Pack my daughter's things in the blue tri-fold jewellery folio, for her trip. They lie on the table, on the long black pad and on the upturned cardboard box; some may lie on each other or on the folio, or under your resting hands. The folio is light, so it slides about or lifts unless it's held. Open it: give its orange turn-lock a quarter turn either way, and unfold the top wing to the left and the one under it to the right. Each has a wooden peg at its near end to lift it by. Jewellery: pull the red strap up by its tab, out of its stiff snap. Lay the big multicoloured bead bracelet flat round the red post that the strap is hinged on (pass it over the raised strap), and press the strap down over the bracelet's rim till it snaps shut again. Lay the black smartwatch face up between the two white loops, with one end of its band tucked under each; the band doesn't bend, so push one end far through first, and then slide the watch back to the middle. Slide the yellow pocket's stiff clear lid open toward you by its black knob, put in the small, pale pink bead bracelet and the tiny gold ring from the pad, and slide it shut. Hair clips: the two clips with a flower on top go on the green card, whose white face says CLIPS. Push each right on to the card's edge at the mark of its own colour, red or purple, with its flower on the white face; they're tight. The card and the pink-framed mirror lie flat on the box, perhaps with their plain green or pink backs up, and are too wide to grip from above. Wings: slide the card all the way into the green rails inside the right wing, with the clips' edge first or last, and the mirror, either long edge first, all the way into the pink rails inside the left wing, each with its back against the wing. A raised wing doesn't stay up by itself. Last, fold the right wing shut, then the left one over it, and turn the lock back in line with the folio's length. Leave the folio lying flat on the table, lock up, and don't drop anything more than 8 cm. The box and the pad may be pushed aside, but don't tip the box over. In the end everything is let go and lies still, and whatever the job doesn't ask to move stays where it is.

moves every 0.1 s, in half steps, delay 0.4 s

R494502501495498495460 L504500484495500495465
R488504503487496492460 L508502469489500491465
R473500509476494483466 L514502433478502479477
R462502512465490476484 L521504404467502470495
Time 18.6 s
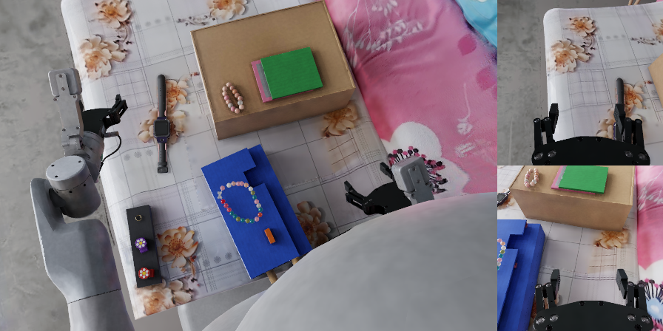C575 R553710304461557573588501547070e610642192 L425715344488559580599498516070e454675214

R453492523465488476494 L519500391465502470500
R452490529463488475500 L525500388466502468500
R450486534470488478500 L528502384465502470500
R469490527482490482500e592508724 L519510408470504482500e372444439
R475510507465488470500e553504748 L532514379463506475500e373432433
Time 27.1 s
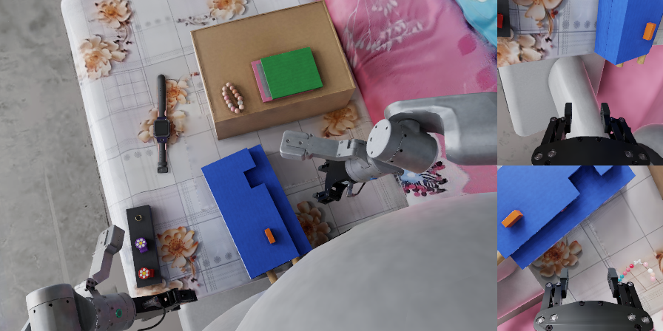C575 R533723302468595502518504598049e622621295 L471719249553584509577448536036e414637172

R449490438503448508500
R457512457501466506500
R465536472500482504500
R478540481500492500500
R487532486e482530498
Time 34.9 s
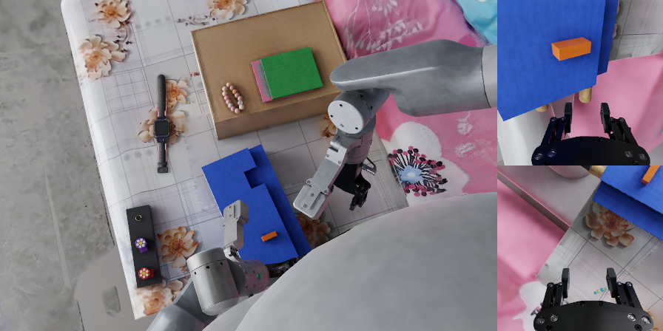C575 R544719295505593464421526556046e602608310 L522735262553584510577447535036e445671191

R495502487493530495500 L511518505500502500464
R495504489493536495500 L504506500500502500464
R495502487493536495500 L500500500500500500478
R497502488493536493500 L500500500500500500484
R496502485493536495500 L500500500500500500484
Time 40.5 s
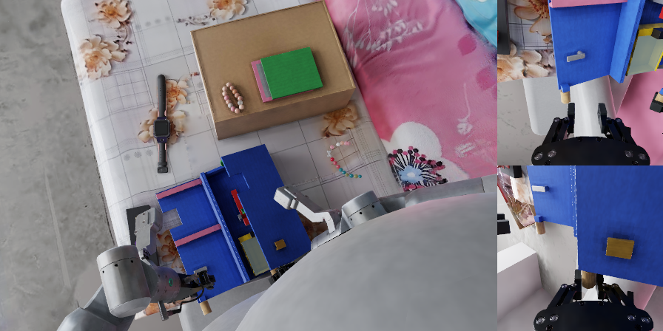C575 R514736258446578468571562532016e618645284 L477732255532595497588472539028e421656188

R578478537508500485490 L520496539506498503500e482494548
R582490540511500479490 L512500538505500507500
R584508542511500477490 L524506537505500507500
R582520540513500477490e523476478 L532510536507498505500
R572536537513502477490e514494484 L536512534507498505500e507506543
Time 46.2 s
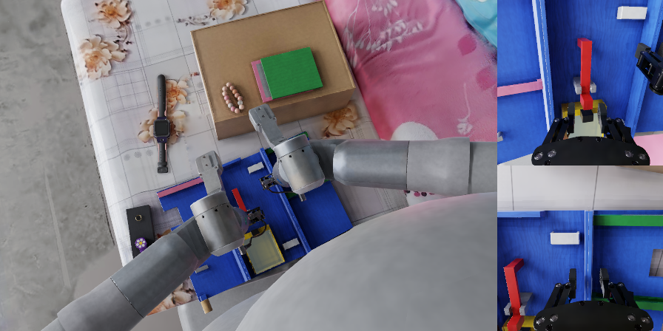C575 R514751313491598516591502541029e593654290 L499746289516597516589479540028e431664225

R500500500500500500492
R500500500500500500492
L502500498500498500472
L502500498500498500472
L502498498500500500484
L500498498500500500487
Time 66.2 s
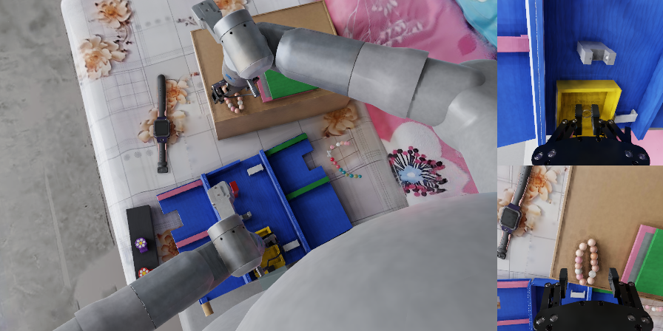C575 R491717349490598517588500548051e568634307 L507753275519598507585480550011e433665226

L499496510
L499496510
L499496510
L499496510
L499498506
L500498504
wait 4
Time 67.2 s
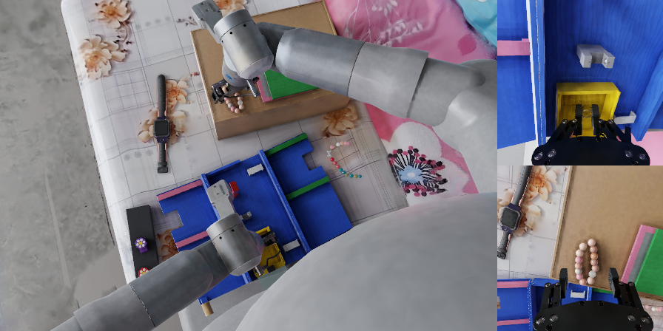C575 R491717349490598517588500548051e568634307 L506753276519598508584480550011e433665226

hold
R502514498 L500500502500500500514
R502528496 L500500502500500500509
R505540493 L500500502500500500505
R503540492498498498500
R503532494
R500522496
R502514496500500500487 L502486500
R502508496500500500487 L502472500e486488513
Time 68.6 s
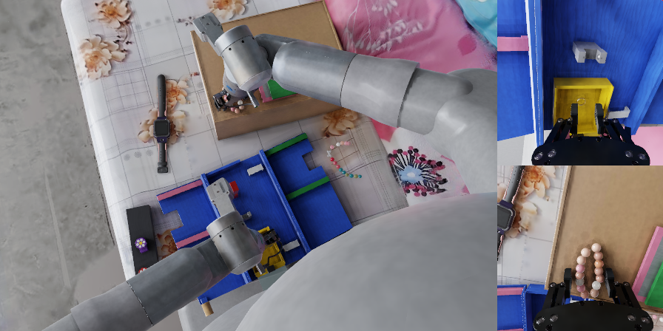C575 R491726348490598517587500549034e566637305 L507747275520598508584479550021e428661225

R506504499500500500491 L445482399496514467500
R506486497 L454488412495512473500
R507470493 L458492429494510481500
R512452469498502500490 L476494451496506485500
R518444448496502502490 L482498466497504492500
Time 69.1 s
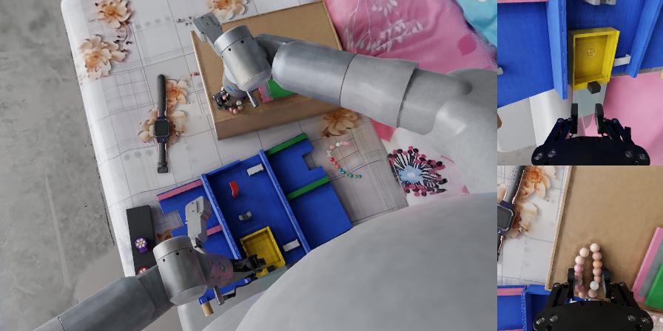C575 R491726348490598517587500549033e567637305 L500735258547588502581456538021e412650212

R526470412493500505490 L492502479
R535498387493502505490 L495504489
R541512372490502503490 L501502494
R541512372490502503490 L501502494
R539518374489502505490 L501502494
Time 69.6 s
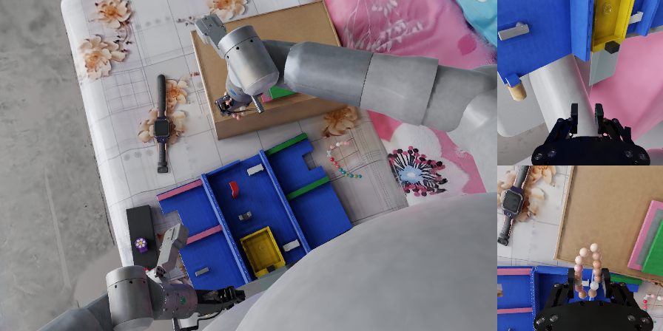C575 R494716339490598515588502548033e574637306 L494733248557582498577447535021e405640203

R537524373489502505490 L501502494
R532542381492502501490 L501502494
R526556384492500501490e519522476 L500502496
R519570387494500501490e509524477
R518578397496500500490
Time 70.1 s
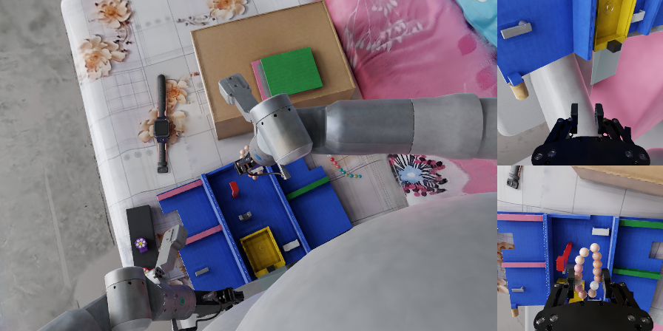C575 R502718308485599508589510545033e590643301 L493734247557582498577447535021e405640203

R511570405494500499490
R510560419
R506540446
R504526464
R502512486e496498504
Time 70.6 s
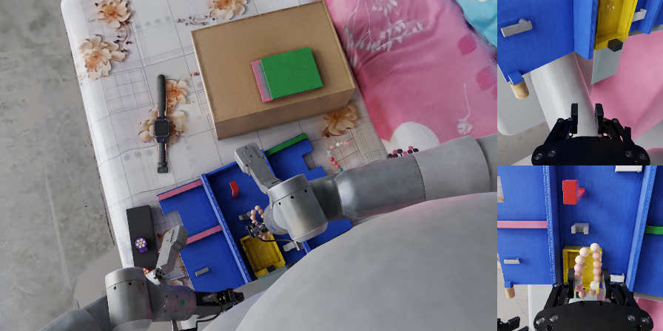C575 R507735279484599504589513543033e594651294 L494734247557582497577447535021e405640203

R501504492e497494508
hold
hold
hold
hold
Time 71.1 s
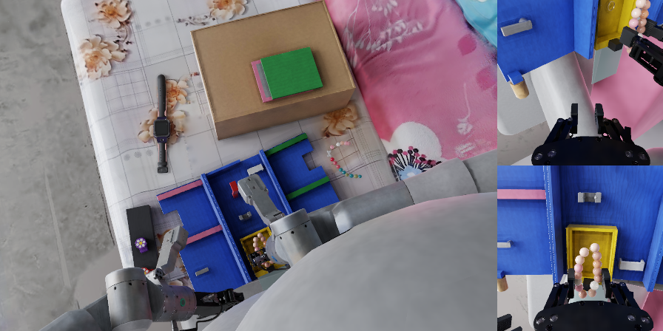C575 R508741271484599503589513543033e592654290 L494734247557582497577447535021e405640203

R500518504498496502490
R499538508498492504490
R503538508
R504530502
R502528496
R502528496
R502518496498500498514
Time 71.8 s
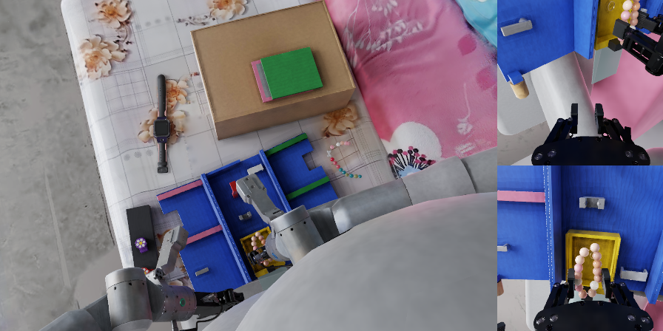C575 R507746273482598502587515546033e592654291 L494734247557582497577447535021e405640203

R504508500500500498507
hold
hold
hold
hold
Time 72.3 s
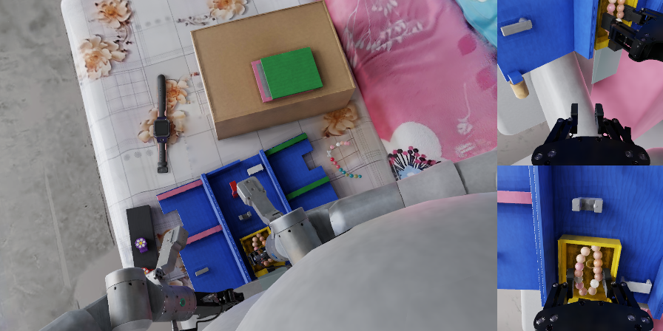C575 R507751272482598501587515546040e591656290 L494734247557582497577447535021e405640203

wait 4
R502486500 L500500500500500500479
R500472500 L500500500500500500479
R501446510 L500500500500500500490
R502424518
R521444559
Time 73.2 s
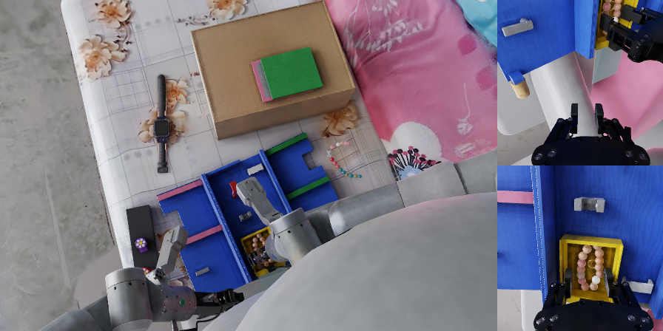C575 R508750272483599501587515546040e592655290 L494734247557582497577447535010e405640203

R540472591
R541488614506504497489 L511502505
R529492616511506495489 L525506511
R507494616515508494493 L556514525
R492496616519510490500 L580520538
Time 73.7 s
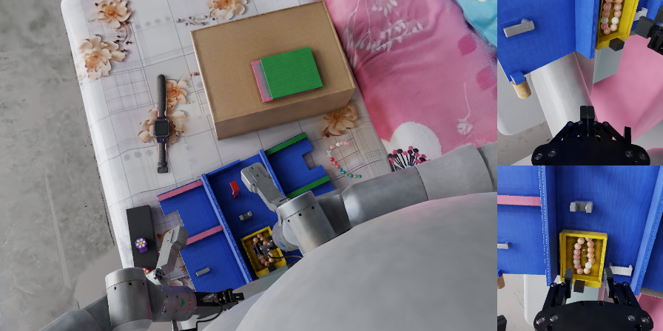C575 R513739281483598500587515547040e596649294 L494734247557582497577447535000e406641204

R481514576515506494500 L588518541
R483534542506502497500 L582516538
R490536515 L557512529
R494526503 L536504518
R494512497 L513502510e514514500
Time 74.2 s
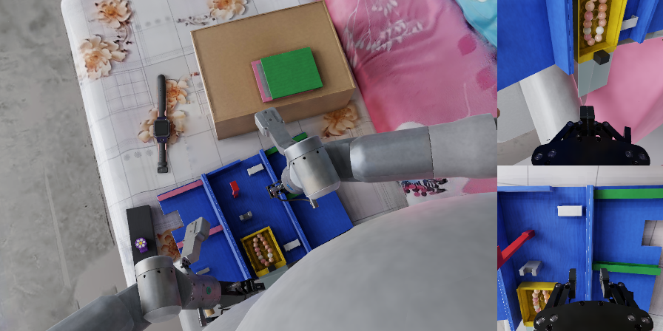C575 R516739307490599513591504542030e597644298 L505738252557582497578448536000e411649209

R495504495 L505500505e507508495
R494500497
R494500497
R494500497
R494500497
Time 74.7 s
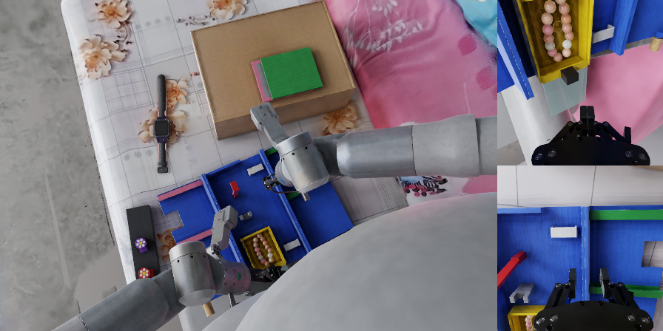C575 R515745311491599515591502541030e593646298 L516740257557582497577448535000e419657215

R494500497
R494500497
hold
hold
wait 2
R500514502 L500516500502498502500
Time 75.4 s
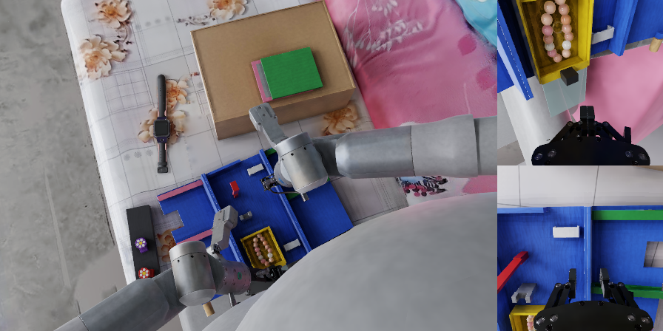C575 R515745311491599514591502542030e592646298 L516740257557582497577447535000e419657215

R499528506502500500500 L498534502
R500534504 L500542496
R498534504 L498542496
R500520502502500500471 L501524494
R500506500502500500471 L501508494
R500500498500500500483 L502502496
R500500500500502500492
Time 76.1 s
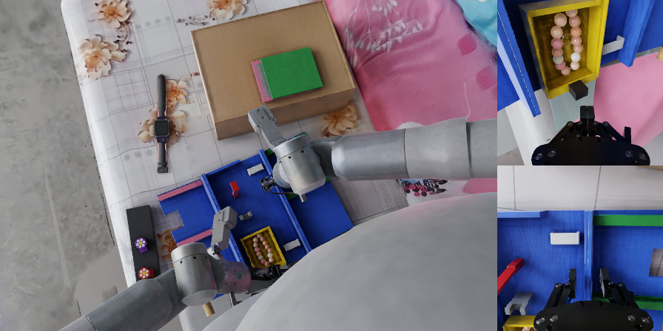C575 R514750312491598515591502542030e591648297 L516747258557582499577448535000e421659215

R500500500500502500492 L500502496
R500500498500500500492 L500502496
L496502504500498502500
L492500515500498504500
L486500531501498508500
L480498546503496510500
L478496550503496512500
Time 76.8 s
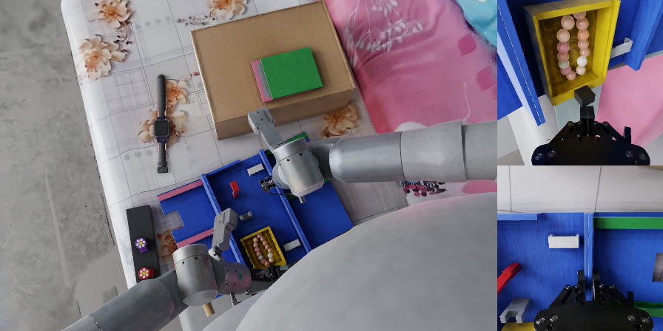C575 R514752312491598516591501542009e590648297 L515749258556583499578448536000e422660216

L476498554505496513500
L477498556505496511500
L478498554503496512500
L475496556503496512500e514506518
L477496556505496511500e514506516
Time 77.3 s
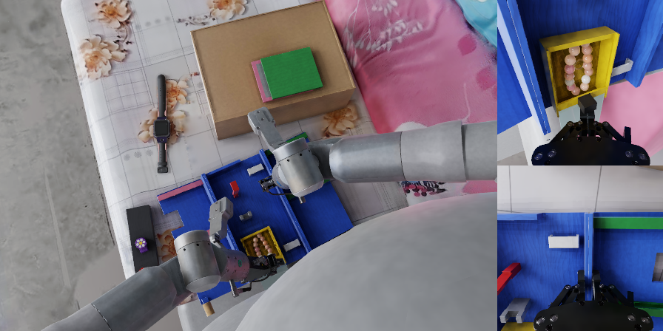C575 R514752312491598516591501542009e590648297 L511749266548588500581455537000e423660219

L483496540503496508500
L489496529503496506500
L489496527504496504500
L489498525
L492498519
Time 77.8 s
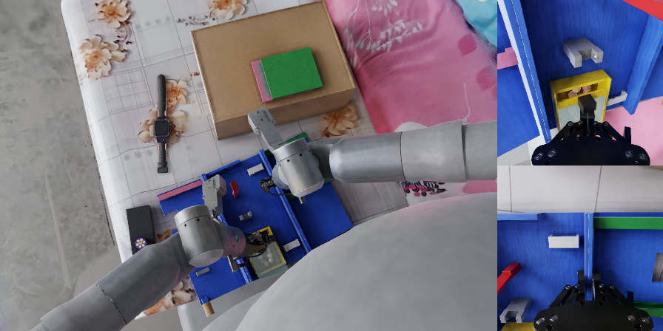C575 R514752312491598516591501542009e590648297 L507749275540592502584462539000e426661223

L494496513
L500482500502500500500
L507468489500500496500
L513462477499500492500
L511466471499502492500
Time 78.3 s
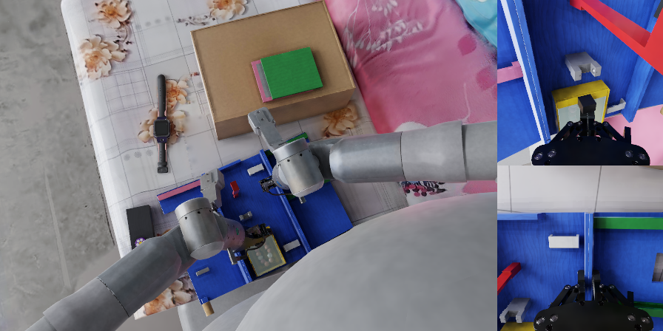C575 R514752312491598516591501542009e590648297 L505749278538592503585464539000e426661225

R500500502500500500518 L506480483
R500500502500500500518 L500494496
R500500502500500500514
hold
R500500504
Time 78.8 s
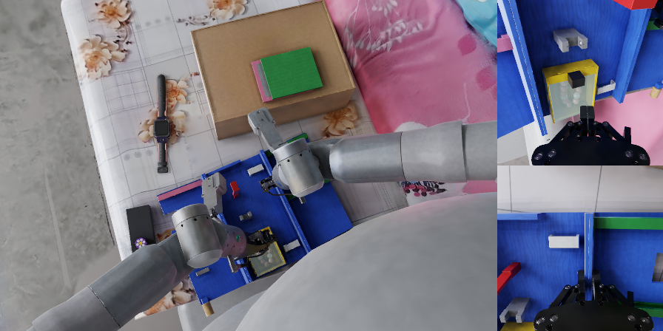C575 R514752311491598516591502542012e590648297 L508742274542591502583460538000e424659222

R499500506
R499500506
R500498504
hold
R500498504
R500500504
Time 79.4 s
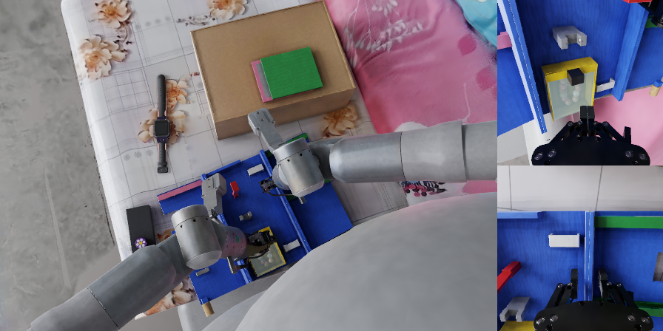C575 R514752311491598515591502542025e590648297 L508742274542591502583460538000e423659222

R500500504
R500500504
R500500504
R500498504
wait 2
R500480502 L481496504502502504540
R500462502 L465494508503504506540
R525448511502502502500 L427486522507506513531
R552442518506500503500 L396482530510510519511
R597466530510500501500 L382482547514512522500
R623488533512500503500 L385484557511512523500
R642502529510502501500e616462453 L398490577512510521500e490482519
R642502527510502501500e607462444 L409496592512510521500e502492530
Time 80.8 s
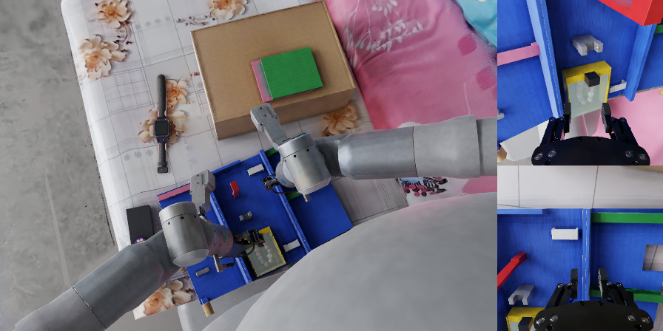C575 R517744312490598516590502543025e596645297 L497740276536593502587465534039e419656222

R638504522510502503500 L425502604510510519500
R640502525510502501500 L434504619510510517500
R605520516508500501500 L437506624510510517500
R569538510 L438506620510510519500
R534540500 L440506618510510519500
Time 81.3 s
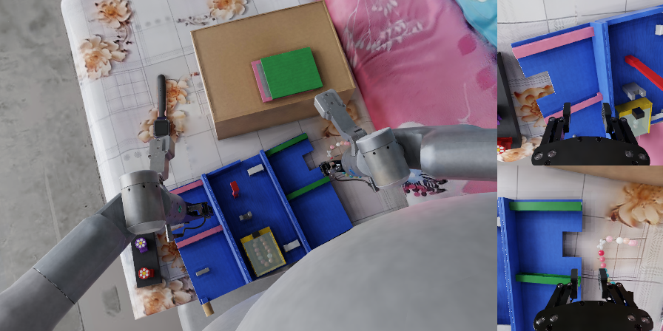C575 R550741321485595528590502544025e621634289 L469739295516598509597482519039e416649228

R516534500 L440506618510510519500
R500520496 L456522583507506513500
R500508496 L474536551505504509500
L488538521
L499530508
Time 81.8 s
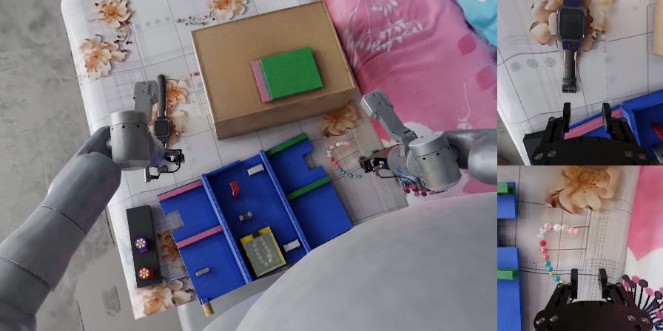C575 R565748324484594531590500544025e630629284 L452742325501599516600497508039e424648245

L500516502
L500504500
hold
hold
R498524500
